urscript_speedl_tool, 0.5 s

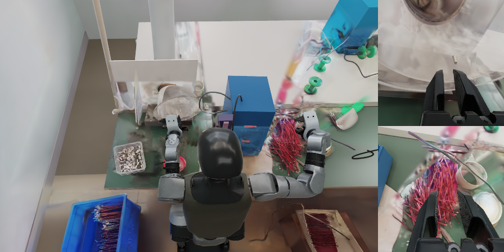R 486 912 558, 2 72 70, 99 -13 10, 24. L -40 972 656, 5 24 97, 98 -20 -1, 13. Camera 1060, 1 85 53, 100 -2 0

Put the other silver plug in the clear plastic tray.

speedl(in_tool([0.000, 0.000, 0.000, 0.00, 0.00, 0.00]), a=5) # right
rq_move(178) # right
speedl(in_tool([0.000, -0.002, -0.001, -0.01, 0.01, -0.01]), a=5) # left
rq_move(217) # left
